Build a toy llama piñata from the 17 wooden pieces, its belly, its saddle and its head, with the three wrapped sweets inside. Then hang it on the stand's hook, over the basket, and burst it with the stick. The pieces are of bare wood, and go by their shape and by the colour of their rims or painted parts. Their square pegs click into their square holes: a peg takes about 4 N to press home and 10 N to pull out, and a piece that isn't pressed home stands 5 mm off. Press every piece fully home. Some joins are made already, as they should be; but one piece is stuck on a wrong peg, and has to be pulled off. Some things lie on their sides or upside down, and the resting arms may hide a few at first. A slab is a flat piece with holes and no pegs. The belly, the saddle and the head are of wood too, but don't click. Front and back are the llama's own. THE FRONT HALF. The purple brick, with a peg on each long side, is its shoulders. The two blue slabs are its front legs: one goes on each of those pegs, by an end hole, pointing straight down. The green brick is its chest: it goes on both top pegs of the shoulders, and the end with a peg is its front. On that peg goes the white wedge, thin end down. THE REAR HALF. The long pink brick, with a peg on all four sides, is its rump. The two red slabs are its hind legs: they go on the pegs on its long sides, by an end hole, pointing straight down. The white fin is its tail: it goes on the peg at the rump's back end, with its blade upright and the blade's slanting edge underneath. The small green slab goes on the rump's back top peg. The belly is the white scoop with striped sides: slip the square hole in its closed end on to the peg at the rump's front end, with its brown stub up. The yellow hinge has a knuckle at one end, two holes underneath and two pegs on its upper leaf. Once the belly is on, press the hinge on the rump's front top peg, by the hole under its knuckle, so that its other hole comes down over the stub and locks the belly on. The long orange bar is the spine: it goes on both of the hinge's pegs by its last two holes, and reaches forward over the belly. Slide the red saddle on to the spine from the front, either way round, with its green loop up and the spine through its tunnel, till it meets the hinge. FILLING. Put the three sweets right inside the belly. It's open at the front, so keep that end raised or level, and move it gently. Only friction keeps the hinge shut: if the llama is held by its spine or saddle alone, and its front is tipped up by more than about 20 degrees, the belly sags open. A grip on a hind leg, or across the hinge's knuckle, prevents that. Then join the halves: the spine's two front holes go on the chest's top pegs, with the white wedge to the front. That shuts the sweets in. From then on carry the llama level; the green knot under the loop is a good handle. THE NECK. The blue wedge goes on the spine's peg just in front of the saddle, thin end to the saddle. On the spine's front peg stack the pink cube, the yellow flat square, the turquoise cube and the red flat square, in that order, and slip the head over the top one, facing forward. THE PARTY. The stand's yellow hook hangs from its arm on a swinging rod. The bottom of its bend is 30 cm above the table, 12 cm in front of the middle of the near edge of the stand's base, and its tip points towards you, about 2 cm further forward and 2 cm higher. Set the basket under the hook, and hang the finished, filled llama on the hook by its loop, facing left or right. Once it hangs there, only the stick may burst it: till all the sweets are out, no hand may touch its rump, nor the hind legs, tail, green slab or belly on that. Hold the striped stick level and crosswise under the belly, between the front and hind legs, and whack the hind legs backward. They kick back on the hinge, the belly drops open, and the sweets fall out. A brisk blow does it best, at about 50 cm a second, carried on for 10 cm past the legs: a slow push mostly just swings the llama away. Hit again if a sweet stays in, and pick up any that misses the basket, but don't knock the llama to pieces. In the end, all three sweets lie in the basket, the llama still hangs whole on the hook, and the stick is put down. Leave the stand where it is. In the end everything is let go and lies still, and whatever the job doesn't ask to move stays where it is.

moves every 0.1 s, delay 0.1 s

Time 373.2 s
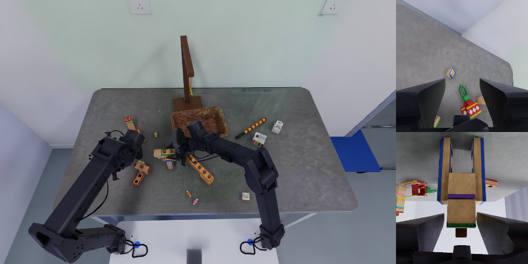C556 R464706357413549495504497400045 L411670338435565538488441580046

hold
R513493500
R525486502
R534484506499504498496
R536487508498506497500
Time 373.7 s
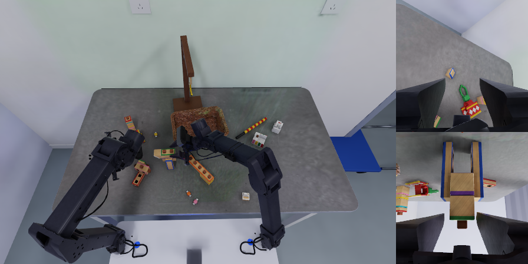C556 R470703358413550496502496400045 L411670338435565538488441580046

R527494506497506497500
R524502511496510495500
R524508517495516492500
R526510521494519491500
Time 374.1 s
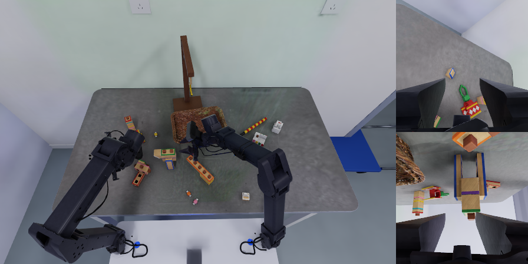C556 R480701362416554503492493401042 L411670338435565538488441580046

R528509523494521492500
R530509521494521493500
R530508520494521494500
R530506521495521494500
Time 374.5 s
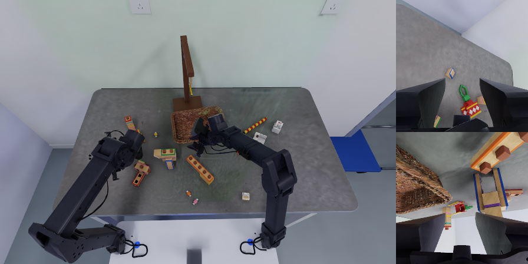C556 R490705370425563519467489406042 L411670338435565538488441580046

R531506520495521495500
R532505518495522495500
R533505518496522495500
R534504517497522495500
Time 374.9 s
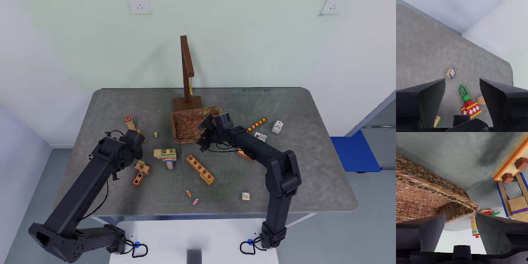C556 R501708378437570533443487419042 L411670338435565538488441580046

R535503516497522496500
R536502515497523497500
R536502514498523497500
R537502513498523497500
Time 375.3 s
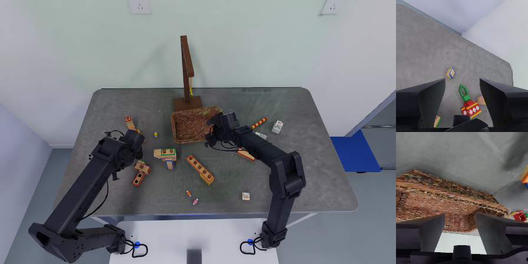C556 R514709384452575546423488438042 L411670338435565538488441580046

R537501512499523497500
R538500511499523497500
R539500510500523497500
R540500508500523498500
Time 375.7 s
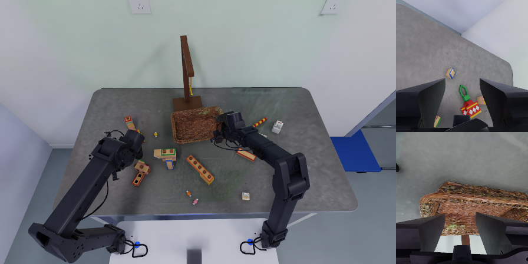C556 R527711388469578555408491462042 L411670338435565538488441580046

R540500507501523498500
R539499505502523498500
R539499504502523498500
R540498503502524498500
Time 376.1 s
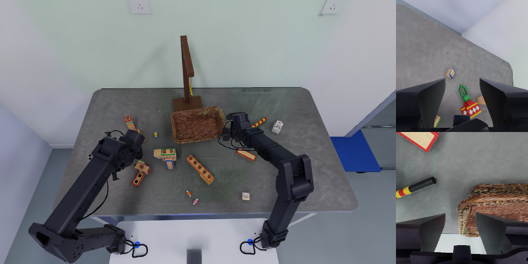C556 R541712390487579561401494488042 L411670338435565538488441580046

R541499502503524498500
R541500500504523498500
R541500499504523498500
R539502498505523498500
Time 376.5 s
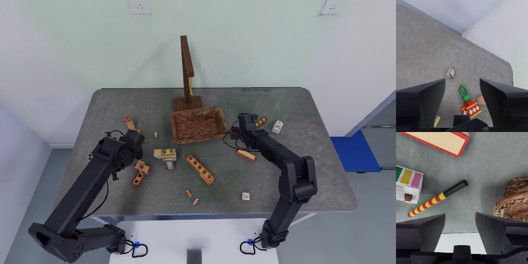C556 R555713390507577563401496515042 L411670338435565538488441580046

R534504497505520498500
R527504498504516498500
R522503499504512498500
R518505500503510499500
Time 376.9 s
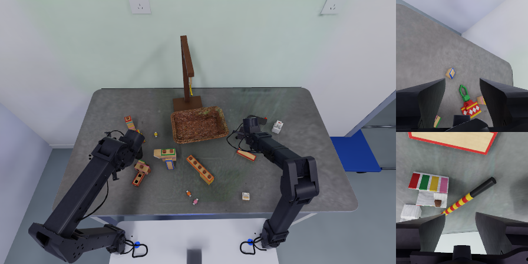C556 R566715389522575563407498536042 L411670338435565538488441580046

R515506500502509499500
R513505500502507499500
R511504499502506499500
R511503499502506499500
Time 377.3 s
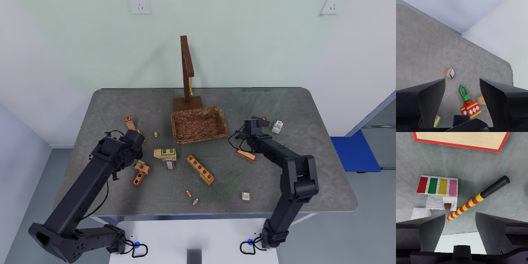C556 R571717389527573562410497543042 L411670338435565538488441580046

R511503499502506498500
R511503499502506498500
R510503499502505499500
R507501500502504499500
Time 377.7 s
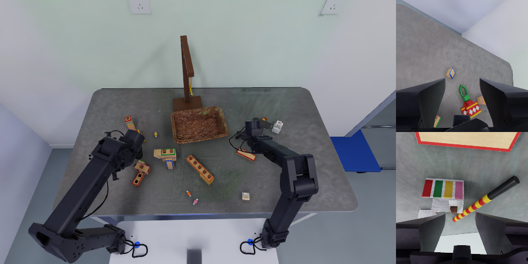C556 R573719389531572562412497547042 L411670338435565538488441580046

R505499500501503499500
R504498500
R503498499
R503498499
R503499499
R503499499
R503498499
R503498499
R503499499
R503499499
R503499499
R503498499
R503498499
